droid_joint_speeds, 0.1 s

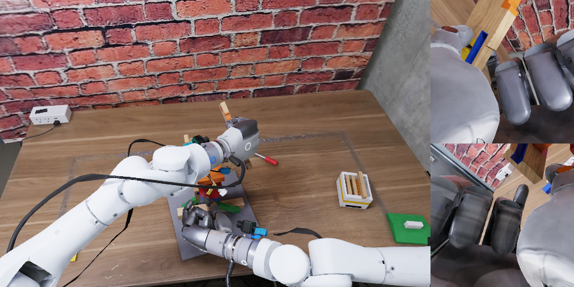R joints -26 -57 -72 -147 -147 27 22, 422 51 199, 100 6 1, 6 -100 4, 27, tips -57 -147 230, -54 -181 230, -26 -147 133, -5 -150 127, 11 -158 120. L joints 13 42 51 -123 99 -33 -14, 567 -67 275, 93 6 -36, 16 -95 26, 10, tips -67 158 213, -67 176 214, -34 149 119, -14 153 120, 4 157 115. Camera 41 66 873, 64 -10 -76, -15 -99 0

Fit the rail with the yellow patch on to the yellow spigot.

[0.00, 0.00, 0.00, 0.00, 0.00, 0.00, 0.00, 0.69, 0.000, 0.000, 0.000, 0.000, 0.000, 0.000, 0.000, 0.000, 0.000, 0.000, 0.000, 0.000, 0.000, 0.000, 0.000, -0.02, 0.06, 0.15, -0.15, 0.21, -0.11, -0.01, 1.00, 0.000, 0.000, 0.000, 0.000, 0.000, 0.000, 0.000, 0.000, 0.000, 0.000, 0.000, 0.000, 0.000, 0.000, 0.000]
